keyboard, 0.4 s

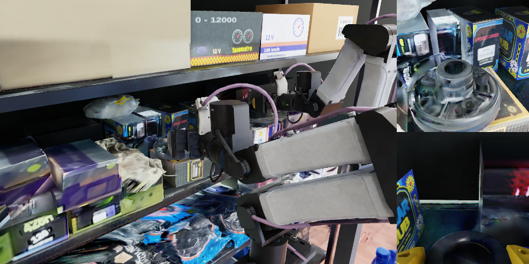R 212 262 1039, -71 11 70, 70 1 71, 51. L -5 260 684, -37 13 92, 93 1 37, 93. Camera 420, 0 34 94, 100 0 0

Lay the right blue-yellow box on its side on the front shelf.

R> d5 r45 s10 i8 q1 j3 x17 L> a6 r17 w13 i3 q10
